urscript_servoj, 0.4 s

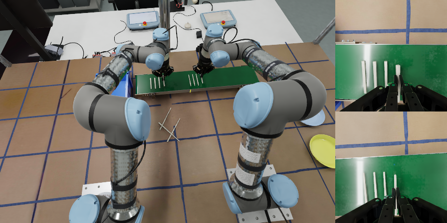R joints 92 -59 83 -115 -88 5, 678 -209 110, 1 1 -100, -3 -100 -1, 5. L joints -107 -132 -66 -73 91 -19, 682 32 110, 0 0 -100, 3 -100 0, 7. Camera 9 54 946, 46 -3 -89, -10 -100 -2
servoj([1.6066, -1.0327, 1.4458, -2.0103, -1.5345, 0.0889]) # right
rq_move(241) # right
servoj([-1.8757, -2.2996, -1.1563, -1.2665, 1.5945, -0.3239]) # left
rq_move(234) # left

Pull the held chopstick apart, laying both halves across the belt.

servoj([1.6075, -1.0158, 1.4372, -2.0107, -1.5396, 0.0678]) # right
rq_move(255) # right
servoj([-1.8735, -2.3104, -1.1587, -1.2533, 1.5950, -0.2996]) # left
rq_move(255) # left
